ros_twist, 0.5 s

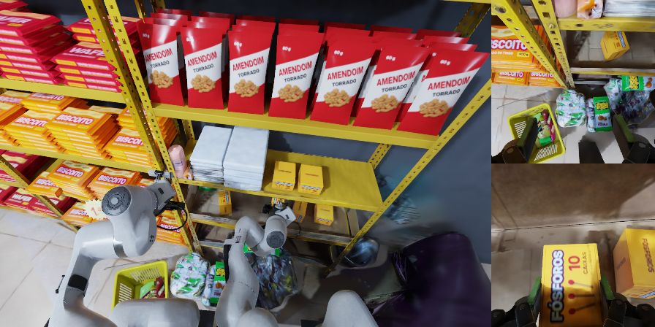R 551 -96 130, 79 -11 -60, -14 -99 0, 68. L 351 360 404, 49 0 -87, -1 -100 -1, 90. Camera -62 54 1146, 66 3 -75, 8 -100 3

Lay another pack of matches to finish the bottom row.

right_twist: {linear: {x: -0.002, y: 0.000, z: 0.001}, angular: {x: 0.00, y: 0.00, z: 0.01}}
right_gripper: {position: 0.028}
left_twist: {linear: {x: 0.000, y: 0.000, z: 0.000}, angular: {x: 0.00, y: 0.00, z: 0.00}}
left_gripper: {position: 0.090}
